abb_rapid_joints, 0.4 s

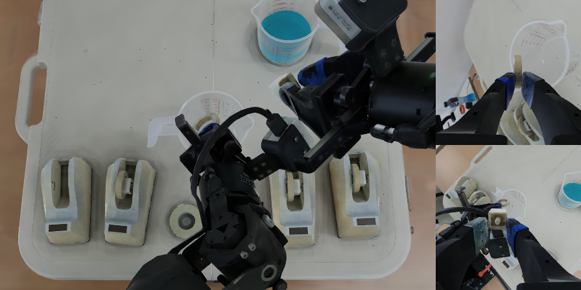R joints 49 51 -45 106 80 1 -58, 337 -66 307, 41 62 -67, 69 -69 -21, 17. L joints -19 1 52 75 32 8 67, 351 13 136, 77 16 -62, -48 -51 -72, 7. Camera 157 -10 733, 29 3 -96, 0 -100 -3
T_ROB_R: MoveAbsJ [49.3,51.4,-45.2,105.9,79.8,1.3,-58.4], vmax, fine, tool0;
T_ROB_R: g_MoveTo 16.9;
T_ROB_L: MoveAbsJ [-19.5,0.9,52.0,75.0,32.2,8.2,66.8], vmax, fine, tool0;
T_ROB_L: g_MoveTo 6.6;

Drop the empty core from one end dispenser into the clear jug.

T_ROB_R: MoveAbsJ [4.3,93.2,-28.4,120.2,81.6,22.0,-7.1], vmax, fine, tool0;
T_ROB_R: g_MoveTo 0.0;
T_ROB_L: MoveAbsJ [-22.6,0.6,43.7,76.6,16.5,6.3,66.0], vmax, fine, tool0;
T_ROB_L: g_MoveTo 0.0;
